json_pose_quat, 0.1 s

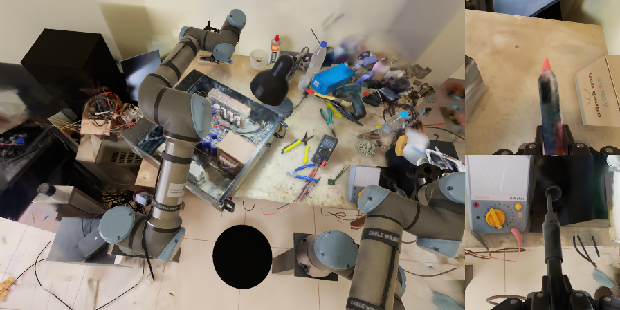R 170 -611 211, 17 -28 -94, 1 -96 28, 15. L 853 167 152, 27 39 -88, 96 -5 27, 22. Camera -131 -17 1011, 47 3 -88, 11 -99 2
{"right": {"position": [0.170, -0.611, 0.211], "rotation": [0.143, 0.986, 0.015, 0.086], "gripper": 0.015}, "left": {"position": [0.853, 0.167, 0.152], "rotation": [0.042, -0.683, -0.688, -0.241], "gripper": 0.022}}

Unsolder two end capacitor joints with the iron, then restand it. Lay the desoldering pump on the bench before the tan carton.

{"right": {"position": [0.173, -0.629, 0.184], "rotation": [0.147, 0.985, 0.011, 0.088], "gripper": 0.000}, "left": {"rotation": [0.043, -0.683, -0.688, -0.241], "gripper": 0.000}}
